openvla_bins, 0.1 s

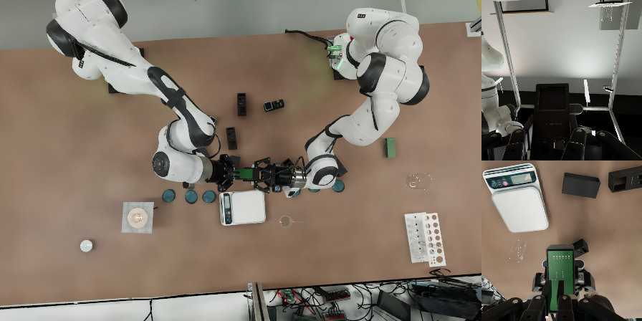R -17 51 1208, 58 12 81, 3 -99 12, 13. L 22 52 1259, -95 -6 -29, -3 99 -12, 41. Camera 1525, 0 -11 -99

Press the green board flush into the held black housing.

128 128 128 128 128 128 0 128 128 128 128 128 128 4
